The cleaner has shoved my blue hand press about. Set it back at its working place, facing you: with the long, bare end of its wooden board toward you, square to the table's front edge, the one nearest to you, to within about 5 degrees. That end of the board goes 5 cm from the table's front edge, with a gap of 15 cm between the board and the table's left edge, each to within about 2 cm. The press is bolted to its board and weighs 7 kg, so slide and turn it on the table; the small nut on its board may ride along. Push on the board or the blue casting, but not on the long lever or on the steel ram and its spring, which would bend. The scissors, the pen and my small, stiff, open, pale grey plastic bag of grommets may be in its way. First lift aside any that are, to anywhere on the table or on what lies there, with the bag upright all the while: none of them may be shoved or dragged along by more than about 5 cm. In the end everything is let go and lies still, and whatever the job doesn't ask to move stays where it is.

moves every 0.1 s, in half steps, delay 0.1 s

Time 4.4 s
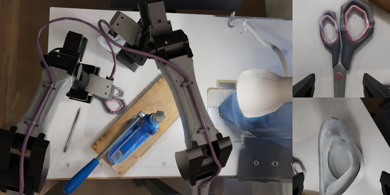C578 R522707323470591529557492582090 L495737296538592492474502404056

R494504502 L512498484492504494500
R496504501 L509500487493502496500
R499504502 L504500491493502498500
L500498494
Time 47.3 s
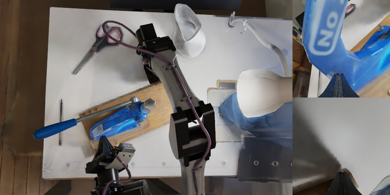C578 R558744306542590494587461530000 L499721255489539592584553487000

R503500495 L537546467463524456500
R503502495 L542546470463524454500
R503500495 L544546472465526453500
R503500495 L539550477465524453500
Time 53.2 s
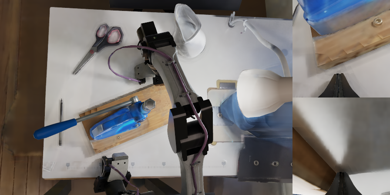C578 R558746308543590489499513599000 L499744239471560575594534508000

R496490509504490507500 L504484514521490503500
R496492509504490507500 L506488513521492503500
R496492509504492507500 L506484513519494501500
R496492509506494507500 L506482513518496499500
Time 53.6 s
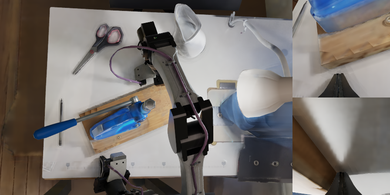C578 R558746308542590489494515599000 L497745239465556575592536516000

R496492509508496506500 L507484513516498500500
R496492509508498506500 L511484511515502500500
R496492509508500506500 L511482510512502499500
R496492509507500504500 L512484507510502497500
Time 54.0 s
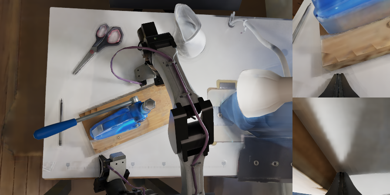C578 R557747308542590489492515599000 L497745240463553577591537518000

R496492509505500505500 L512484507510502497500
R496492509505500503500 L512484507510502497500
R496492509 L510484508508502498500
R496492507 L508486506508502500500
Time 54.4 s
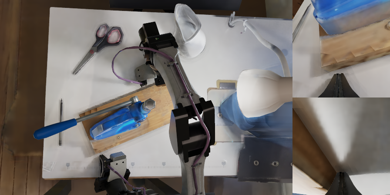C578 R557747308540591490492515599000 L497745240463552577591536519000

R496492507 L503488505
R496492507 L501492502
R496492507
R496492507
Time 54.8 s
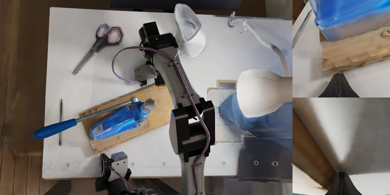C578 R558746308540591490492515599000 L498744241464550579592535520000

R496494507
R496496507
R496498507
R496498507
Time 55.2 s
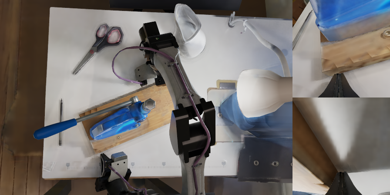C578 R558746308540591490492514599000 L498743241464549579592535520000

R496498507
R498498507
R498498507
R498498507
R498498507
R500498506
R499500504
R499500504
R499500504
hold
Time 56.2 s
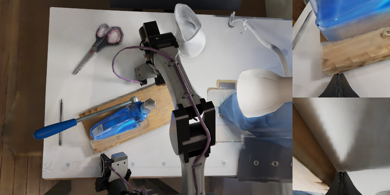C578 R557745308540591491492514599000 L498743241464549579592535520000

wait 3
R500502500 L501502502
R501502498 L499502504
R505504488498500499500 L495500512
R508504477493500498500 L490498517501500502500
R514506459484500496500 L483494523503500505500
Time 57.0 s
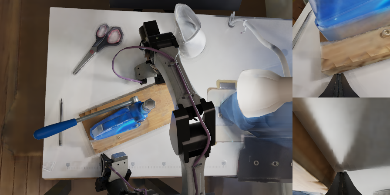C578 R557745309540591492492513599000 L498744241464549579591535519000

R519506445478500494500 L479486528506500507500
R520506437471500491500 L481482528508500506500
R523506424464500489500 L477478531510500508500
R526504419461502487500 L474478536512498505500
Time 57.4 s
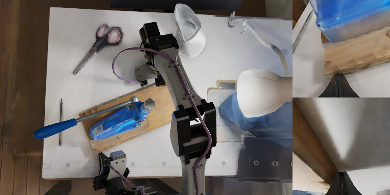C578 R558745308540591491492513599000 L497744242463549579591538518000

R529504416461502486500 L471476539514498505500
R531504413460506482500 L468476544516496504500
R534504410459508480500 L465478549517496502500
R536504408459508478500 L464476553519496501500
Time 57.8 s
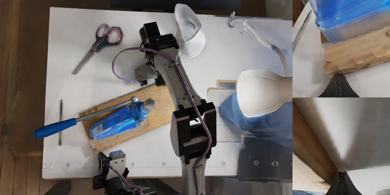C578 R558745308541591491493512599000 L496744242465550579591537517000

R535504404459510478500 L464476553519496501500
R534506402456510476500 L466474552519496501500
R533506398456510476500 L468474552521496501500
R534506396455510477500 L468474552521496501500
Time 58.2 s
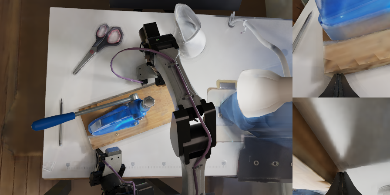C578 R559745308544590492498510599000 L494745245466550580592534518000

R536508393453510477500 L471472553523496500500
R533508392451510480500 L473472553522494498500
R533508390451510480500 L475470552522494498500
R532508388451512480500 L476470552524494496500
